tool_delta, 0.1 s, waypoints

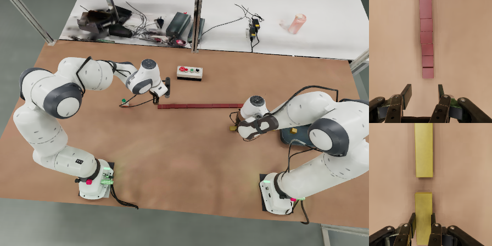R 358 1154 454, -1 100 -2, 2 -2 -100, 28. L -156 1081 614, 0 100 0, 1 0 -100, 48. Camera 1178, 1 92 39, 100 -2 0

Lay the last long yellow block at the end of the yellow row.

R503503499502501500472 L500501499500500498500
